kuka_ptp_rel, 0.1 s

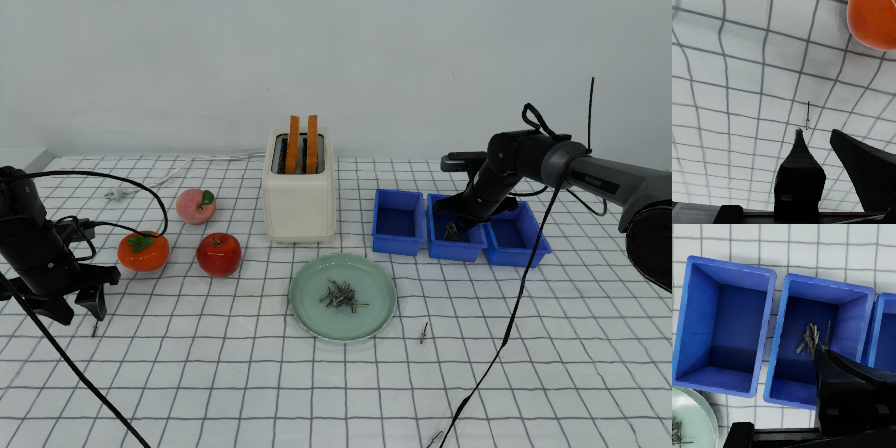R joints 7 131 -107 -2 49 7, 531 -224 50, 34 2 -94, 7 -100 0, 2. L joints 18 108 -71 -1 57 7, 331 401 47, -3 -1 -100, 18 -98 1, 38. Camera 18 37 513, 74 -2 -67, -2 -100 2

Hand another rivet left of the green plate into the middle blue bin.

R: GRIP(0.0)
